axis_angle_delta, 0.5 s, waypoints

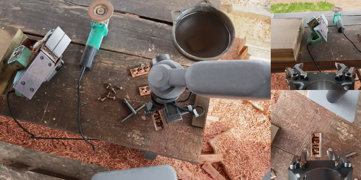R 363 -114 55, 0 0 -100, -17 99 0, 53. L 299 451 154, 75 -29 -59, -37 -93 -2, 88. Camera 130 -6 885, 37 -4 -93, -12 -99 0

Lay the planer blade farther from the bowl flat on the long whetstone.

right position: -0.7 -0.2 -4.6; rotation: -0.08 0.97 -0.25 0.3; gripper: 5.2
